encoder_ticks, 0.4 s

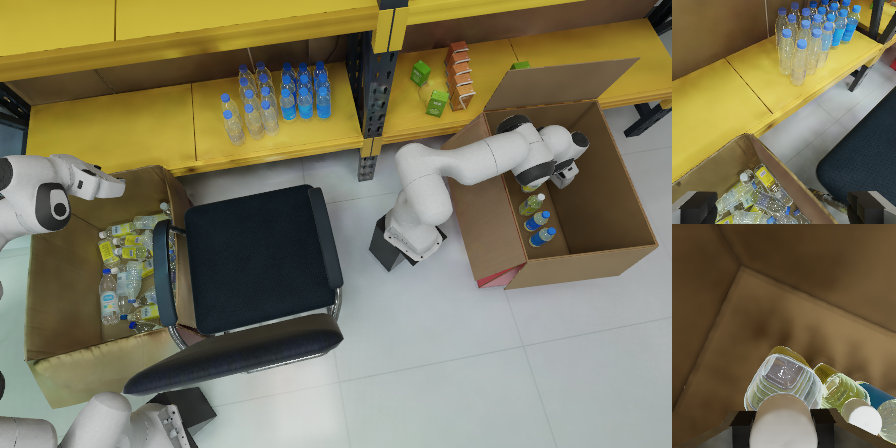R joints -112 75 7 -73 -12 148 41, -187 -1208 240, 1 -3 -100, -99 11 -1, 30. L joints 26 24 -64 -106 6 142 77, 574 152 755, 19 -46 -87, -92 -39 0, 73. Camera -223 -28 1734, 26 -22 -94, -63 -77 0
776,2898,2133,1220,1914,3735,2515,30,2346,2323,1324,844,2122,3663,2928,73

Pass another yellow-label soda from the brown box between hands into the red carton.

792,3032,2126,1385,1912,3696,2508,0,2346,2323,1324,844,2122,3664,2928,74
